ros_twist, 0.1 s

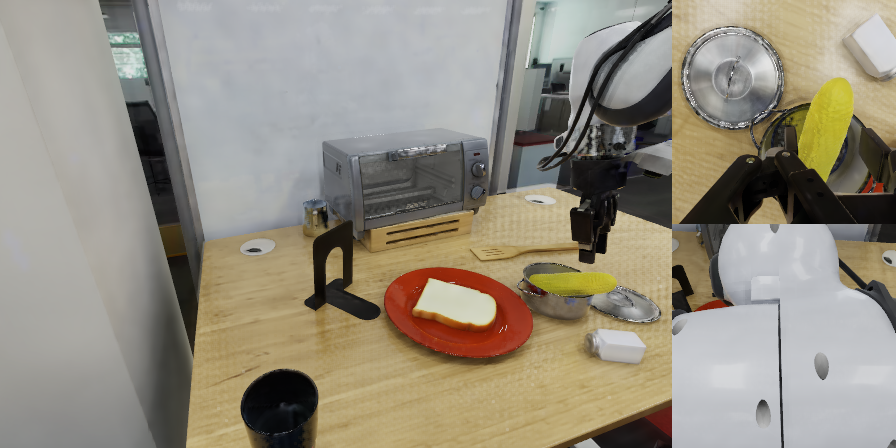R 385 -147 126, -19 3 -98, 10 99 1, 51. Camera 306 533 433, 66 -63 -41, -70 -72 -3

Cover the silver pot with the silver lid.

twist: {linear: {x: -0.087, y: -0.158, z: -0.093}, angular: {x: -0.04, y: -0.34, z: 0.59}}
gripper: {position: 0.042}
